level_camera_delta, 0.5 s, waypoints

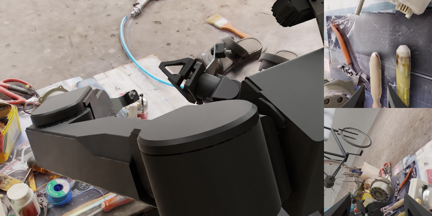R 14 784 998, -81 6 58, 33 86 39, 59. L -165 911 971, -17 78 60, 47 60 -65, 25. Camera 945, 0 67 75, 100 0 0

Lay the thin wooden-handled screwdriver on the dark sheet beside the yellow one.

R500500500500500500501 L516439487503503498525
